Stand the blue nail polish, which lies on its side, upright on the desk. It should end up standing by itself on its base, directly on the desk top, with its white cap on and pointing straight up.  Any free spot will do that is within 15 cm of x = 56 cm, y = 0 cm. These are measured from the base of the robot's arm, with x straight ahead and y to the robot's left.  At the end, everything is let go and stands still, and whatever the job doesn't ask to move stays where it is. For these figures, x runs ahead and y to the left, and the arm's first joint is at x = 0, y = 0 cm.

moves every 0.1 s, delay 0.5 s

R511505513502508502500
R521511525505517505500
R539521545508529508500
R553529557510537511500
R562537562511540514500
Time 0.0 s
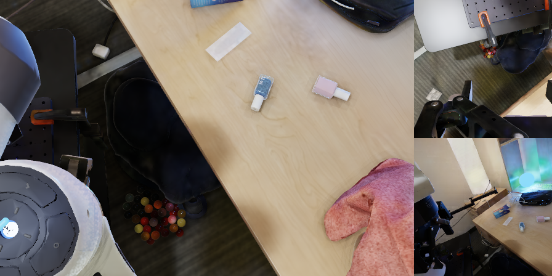C571 R463656277484597515512487598089e364559304

R566542563511542515500
R567547561510542516500
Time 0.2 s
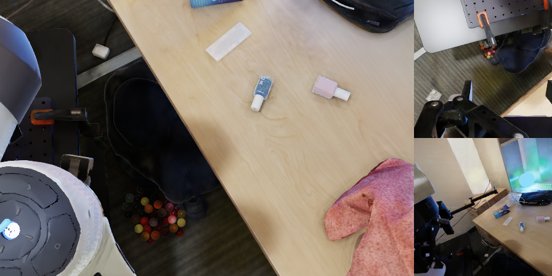C571 R463656279483597517515486598089e365558304

R567549560510541515500
R565551559510541515500
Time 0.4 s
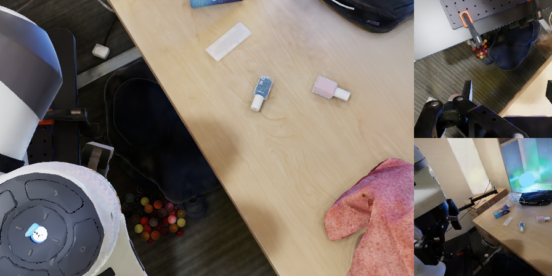C571 R468659286484596525530481594089e370556303

R564553558510541515500
R563556557510541515500
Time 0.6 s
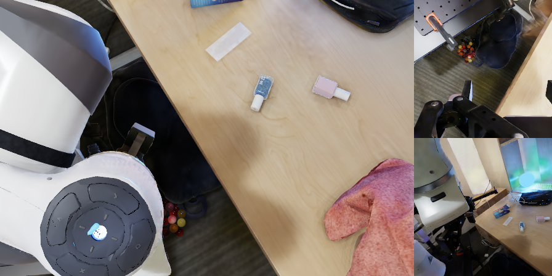C571 R476664296485593535549477584089e380554302

R562559557510541514500
R560563556510542514500
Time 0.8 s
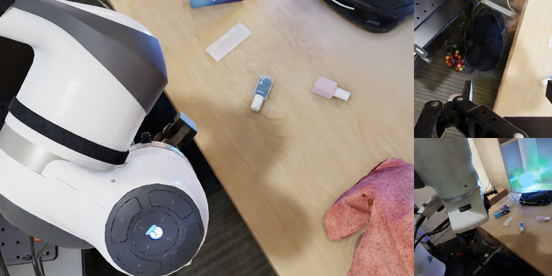C571 R485671306487589544567475570089e393552302

R559566556511543515500
R552563549510540514500
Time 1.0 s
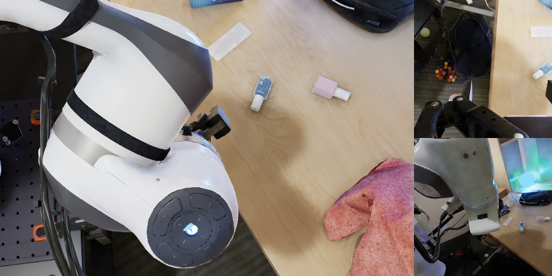C571 R494678315491585552581476553089e405553303

R547560543509538513500
R539549532507531511500
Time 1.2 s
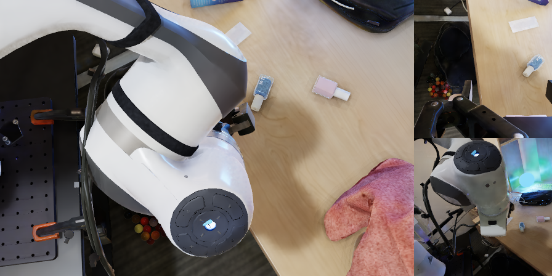C571 R503686324497581558592479534089e416554305

R532538524506526509500
R524523514504517506500
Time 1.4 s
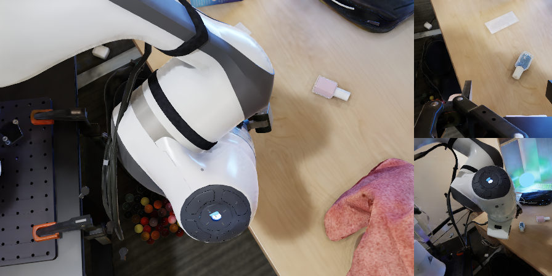C571 R511695333505577563598483512089e427558308

R518511507502511503500
R513503502500507501500
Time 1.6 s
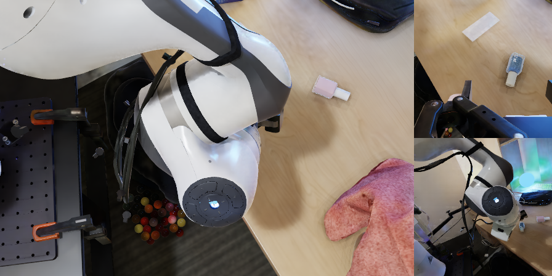C571 R517704340513574566599490492089e437563311

R511499501500505501500
R508498501500504501500
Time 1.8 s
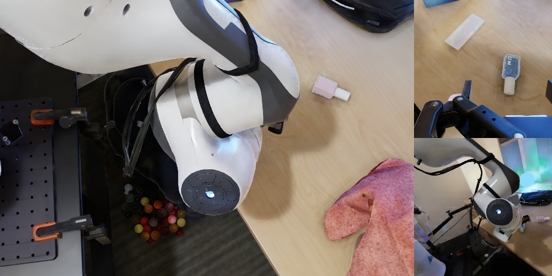C571 R522711345519572567597496477089e444568314

R507498501500504501500
R506499501
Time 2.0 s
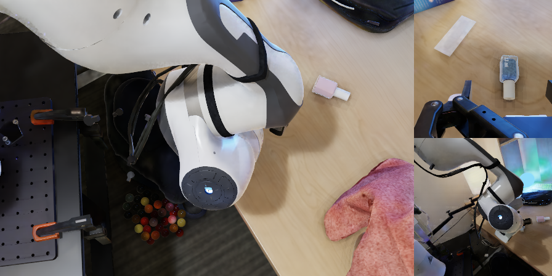C571 R524715347522571567595499470089e448570315

R503499501
hold
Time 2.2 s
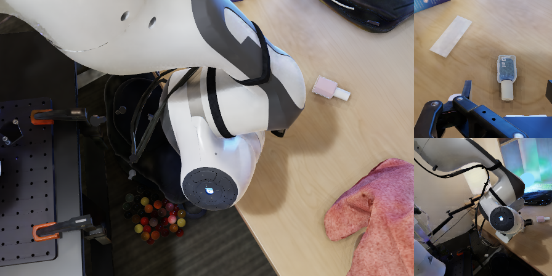C571 R525716347523571567595500468089e449571315

hold
hold
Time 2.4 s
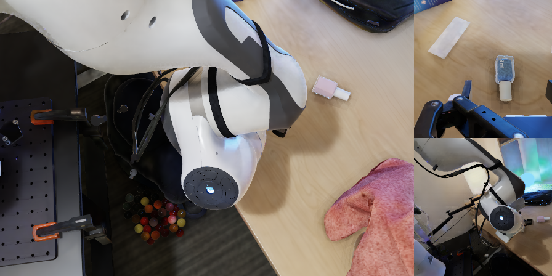C571 R525716347523571567595500467089e449571315

hold
R502510507500500500486
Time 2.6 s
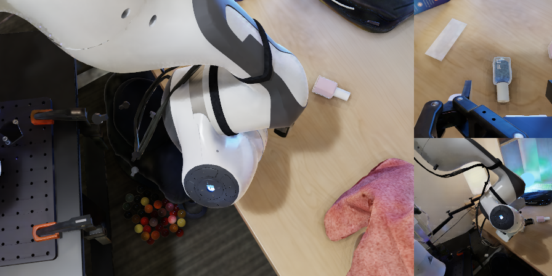C571 R527716348524571566594500465089e449571315

R505519515500500500486
R506525519499500500488
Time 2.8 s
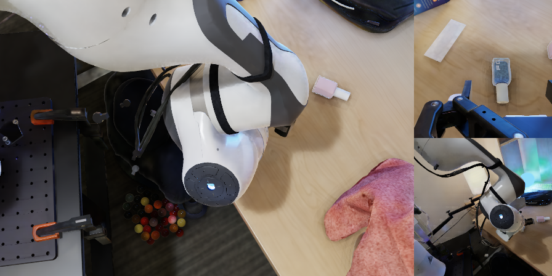C571 R527716348525571566594500465089e449571315

R506529519
R506526515
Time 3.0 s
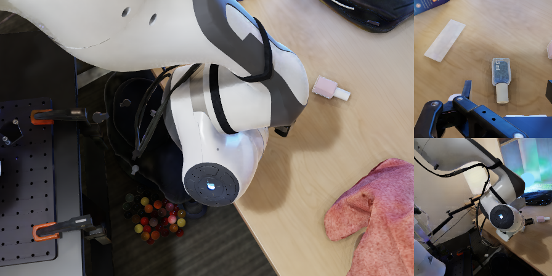C571 R527716348525571566594500465089e449571315

R506522511499498498500
R506517507499498497500
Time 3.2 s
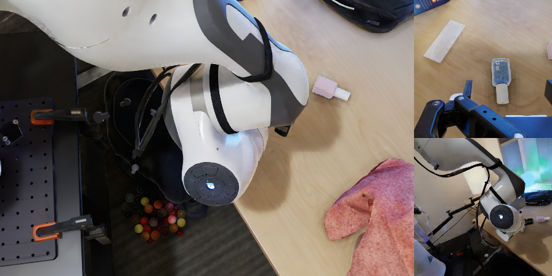C571 R527716348525571566593501464082e449572315

R506513504499497497500
R504510503499497497500
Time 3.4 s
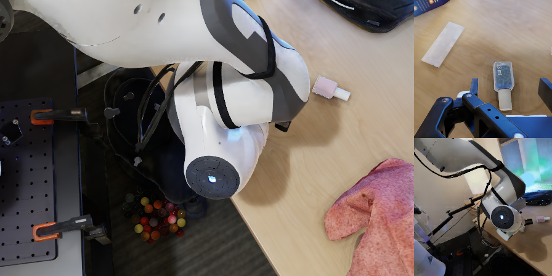C571 R528719351525571566593502463074e451574316

R504507503499497497500
R502505502499498497500
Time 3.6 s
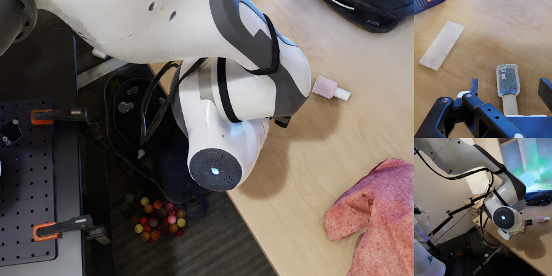C571 R528723354525571566593503462074e454576318

R502504501499498497500
R501503500499498497460
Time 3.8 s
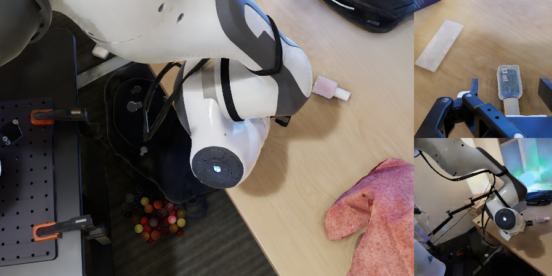C571 R529725355525571566593503462074e455578319

R501503500499497497460
R501503500499497497460
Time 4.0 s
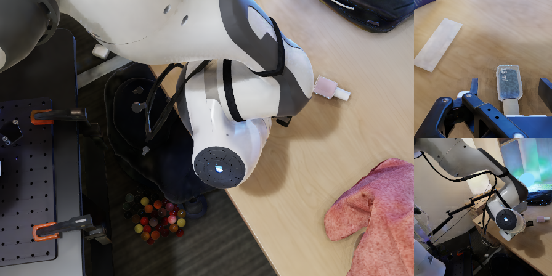C571 R529726356524571566593503462074e456579319

R500502500499498497460
R500502499499499498460
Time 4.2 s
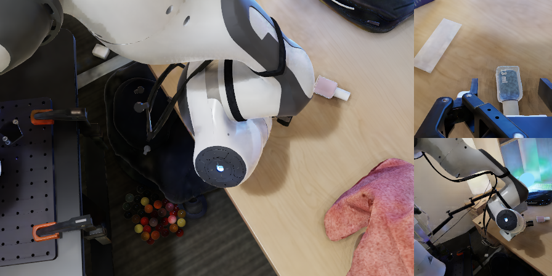C571 R530726356525571566593503462074e457579319

R500501499500499499460
R500500499500499500465
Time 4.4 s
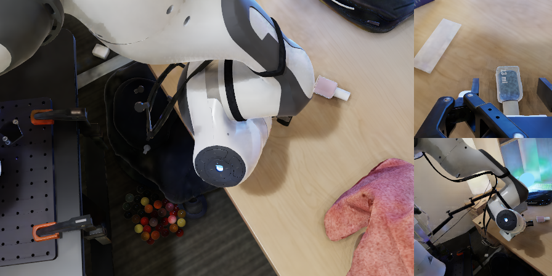C571 R530726356525571566593503462068e457579319

R500500499500500500472
R500500499500500500472
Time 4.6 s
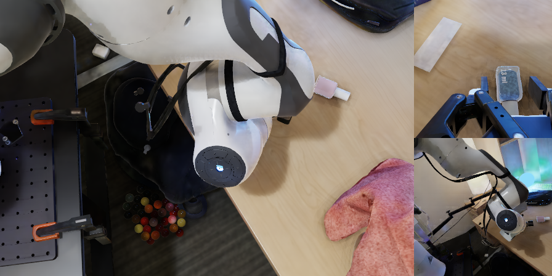C571 R530727356525571566593501463049e457580319

R500500499500500500472
hold
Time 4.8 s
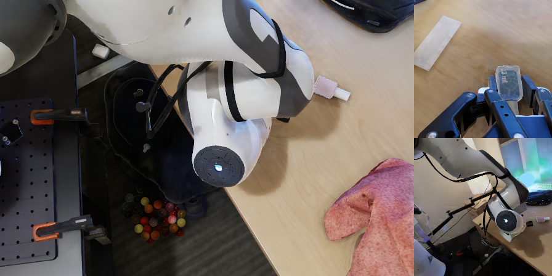C571 R530727356525571566593500464032e457580319

hold
hold
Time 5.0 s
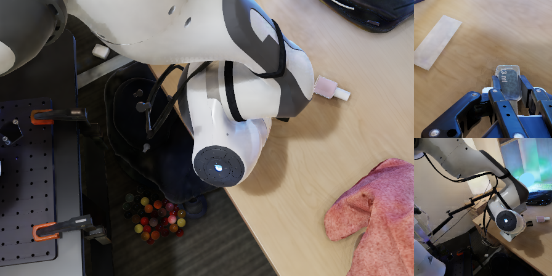C571 R530727356525571566593500464028e457580319

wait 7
R501489499498495496490
R503479497496489491490
R504474494490477480490
R506471492485467471490
R506473490482460465490
R505477489480457462490
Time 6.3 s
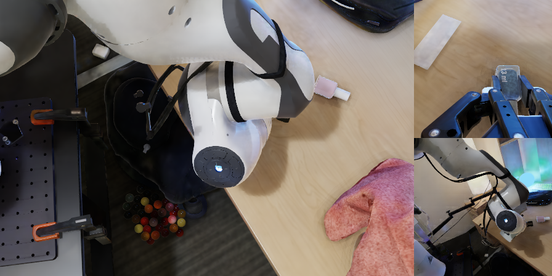C571 R530727356526571566593499465028e457580319

R504482487479455461490
R505486485479454460490
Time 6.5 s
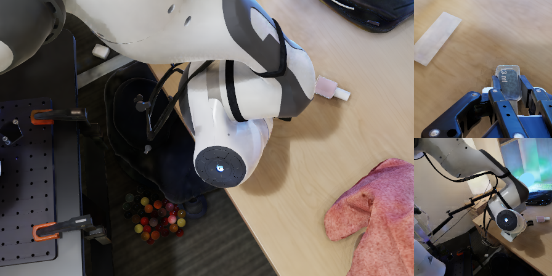C571 R531726355525571565595493470028e456579319

R506489484479454460490
R507491483479454460490
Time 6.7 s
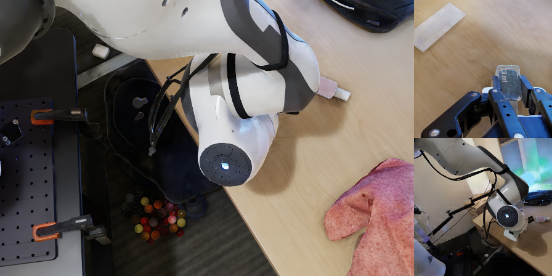C571 R533723354526573564596477487028e455578320

R510493482478455460490
R512495483479455459490
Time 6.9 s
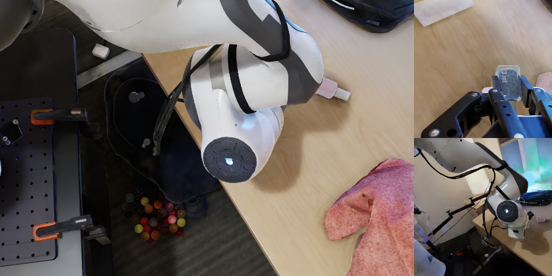C571 R534721353527574562590458511028e454576320

R514496484479456459490
R516499485479456459490
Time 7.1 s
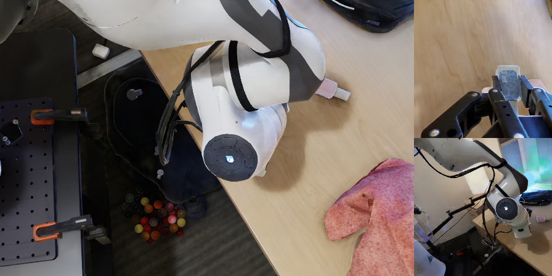C571 R535720351528575560574444536028e453576320

R516502485480456459490
R516505486480456459490
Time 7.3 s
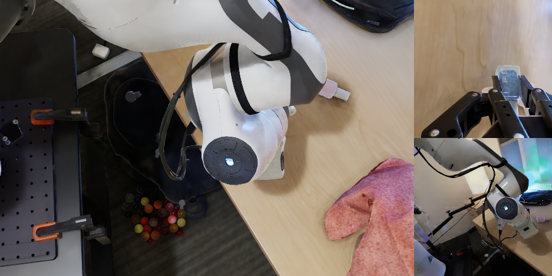C571 R536720348529576558551436558028e453576320

R515507489481456459490
R515508491482456459490
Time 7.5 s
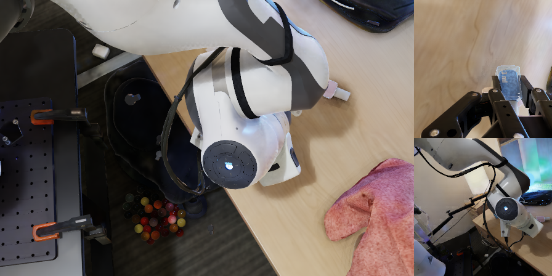C571 R538719345531576557522436574028e453576319

R514508493484461464490
R513507495487466469490
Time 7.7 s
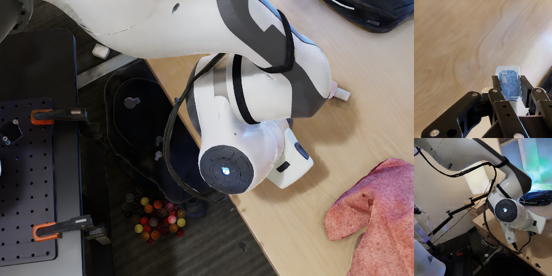C571 R539719342534576555491444582028e453576319

R510503498492478479490
R508500501496488488490
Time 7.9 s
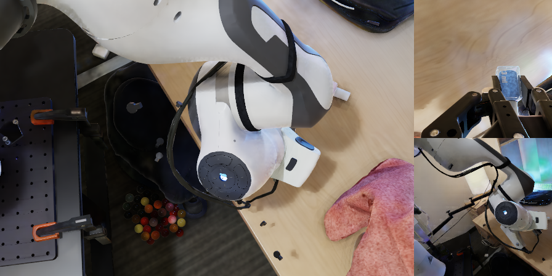C571 R541720340537576554462459583028e454577319

R506497502500494493490
R506496503501497496490
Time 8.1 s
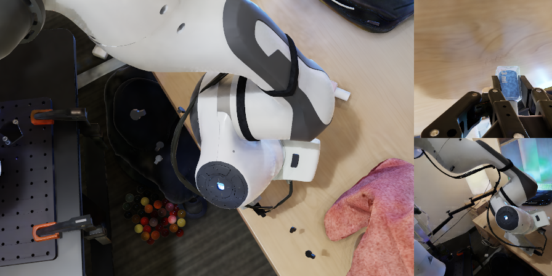C571 R542722338539574555438477575028e455578319

R505496503502499497490
R505496502502499498490
